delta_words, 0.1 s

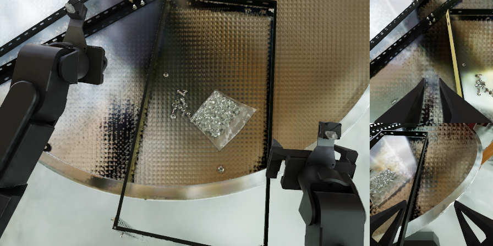R 197 556 174, 4 62 79, 100 2 -7, 99. L -210 509 351, 13 81 58, 98 -1 -21, 28. Camera 607, -5 92 38, 100 5 0

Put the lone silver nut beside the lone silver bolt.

L right 18 down 2 away 7 tipnear 1 ccw 2 tipleft 1 open 1
